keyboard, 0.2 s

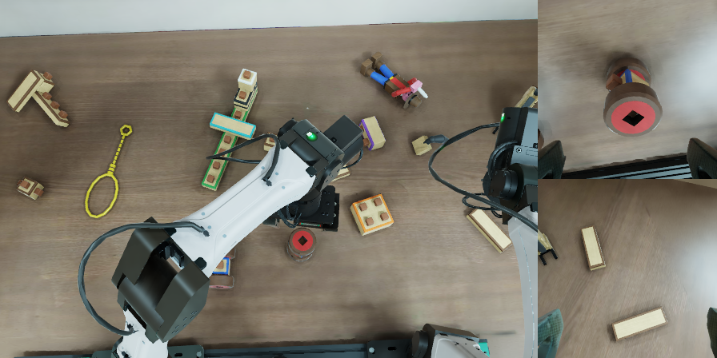R 433 673 237, 68 70 22, 31 0 -95, 85. L 56 765 204, 3 99 -15, 99 -5 -12, 73. Camera 896, 0 94 35, 100 0 0

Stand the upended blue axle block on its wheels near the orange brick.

L> a4 f3 w2 k4 q7
